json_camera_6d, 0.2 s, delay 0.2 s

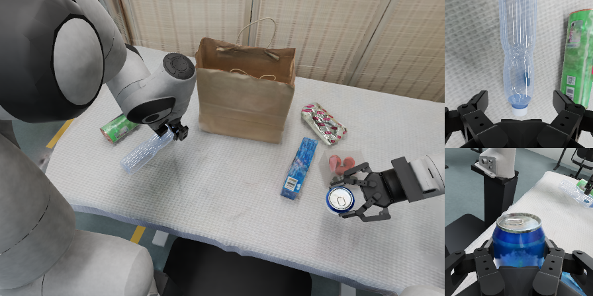R 287 128 695, -85 35 39, -22 -92 34, 58. L -177 -65 891, -27 33 91, -71 -70 4, 85. Camera 811, 1 -54 -84
{"right": {"position": [0.287, 0.128, 0.695], "rotation": [-0.474, -0.206, -0.856, -0.217, -0.915, 0.340], "gripper": 0.058}, "left": {"position": [-0.177, -0.065, 0.891], "rotation": [-0.652, 0.632, -0.418, -0.710, -0.703, 0.044], "gripper": 0.085}}

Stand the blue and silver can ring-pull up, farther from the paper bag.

{"right": {"position": [0.319, 0.165, 0.688], "rotation": [-0.339, -0.386, -0.858, -0.063, -0.901, 0.430], "gripper": 0.058}, "left": {"position": [-0.177, -0.066, 0.891], "rotation": [-0.652, 0.633, -0.418, -0.710, -0.703, 0.044], "gripper": 0.085}}
